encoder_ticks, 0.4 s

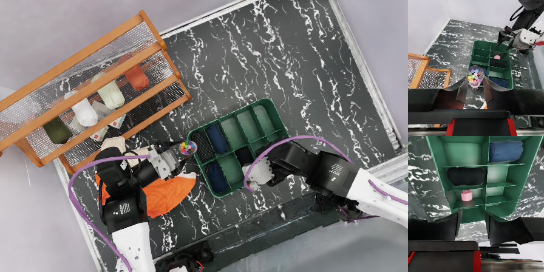R joints 42 86 70 -52 -8 -49, 244 -93 131, 18 35 -92, 98 -1 19, 56. L joints -4 93 76 -32 70 46, 359 135 228, 17 -95 -26, -98 -19 3, 38. Camera 349 85 898, 3 -1 -100, -38 -92 0
2522,3031,2849,1451,1952,1496,56,2006,3105,2911,1679,2847,2566,38

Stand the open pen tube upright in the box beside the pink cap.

2384,2916,2803,1444,1908,1555,56,1946,3036,2800,1899,2797,2404,0
